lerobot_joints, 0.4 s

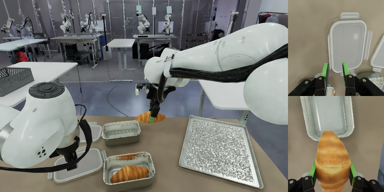R joints 24 26 1 -90 16 121 -73, 622 -67 118, -1 27 -96, 100 2 0, 63. L joints 9 -42 -49 -158 -21 136 -134, 347 214 110, 30 14 -95, 85 41 32, 28. Camera -80 -44 573, 90 1 -44, 1 -100 -1
{"right_j1.pos": 23.7, "right_j2.pos": 25.6, "right_j3.pos": 0.8, "right_j4.pos": -90.5, "right_j5.pos": 16.4, "right_j6.pos": 121.2, "right_j7.pos": -72.9, "right_grip.pos": 76, "left_j1.pos": 9.2, "left_j2.pos": -42.2, "left_j3.pos": -48.5, "left_j4.pos": -158.2, "left_j5.pos": -20.8, "left_j6.pos": 136.2, "left_j7.pos": -133.7, "left_grip.pos": 34}

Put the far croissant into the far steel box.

{"right_j1.pos": 26.6, "right_j2.pos": 30.4, "right_j3.pos": 2.6, "right_j4.pos": -83.3, "right_j5.pos": 14.7, "right_j6.pos": 119.1, "right_j7.pos": -71.0, "right_grip.pos": 27, "left_j1.pos": 9.2, "left_j2.pos": -42.2, "left_j3.pos": -48.5, "left_j4.pos": -158.2, "left_j5.pos": -20.8, "left_j6.pos": 136.2, "left_j7.pos": -133.7, "left_grip.pos": 35}
